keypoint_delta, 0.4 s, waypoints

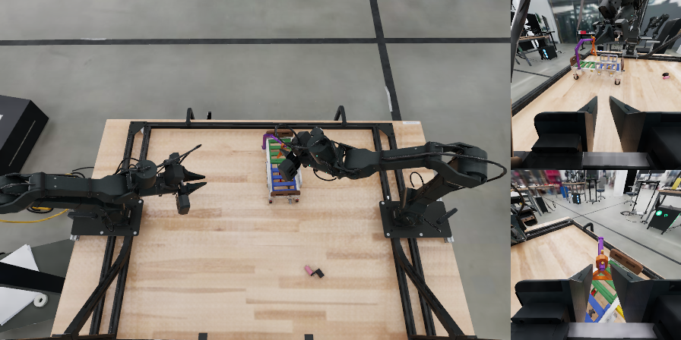R 92 852 499, -66 48 58, 66 -1 75, 25. L -168 889 404, 90 35 27, 29 1 -96, 17. Camera 1017, 0 90 44, 100 0 0

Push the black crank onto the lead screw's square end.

R521486479505507498496504493 L500500500498500505501500496
